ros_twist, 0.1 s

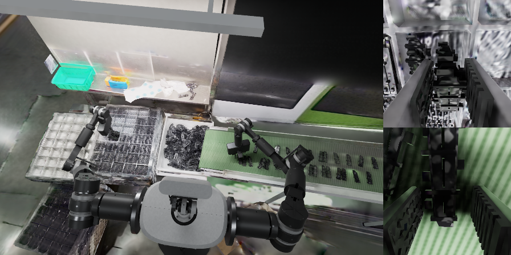R 469 -315 249, -17 -21 -96, -27 95 -16, 36. L 543 607 265, 2 -2 -100, 100 6 2, 22. Camera -97 -20 1582, 49 3 -87, 11 -99 2

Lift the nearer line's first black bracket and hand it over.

right_twist: {linear: {x: -0.020, y: 0.015, z: -0.018}, angular: {x: 0.02, y: 0.05, z: 0.08}}
right_gripper: {position: 0.034}
left_twist: {linear: {x: 0.006, y: 0.003, z: -0.032}, angular: {x: 0.00, y: 0.00, z: 0.00}}
left_gripper: {position: 0.000}
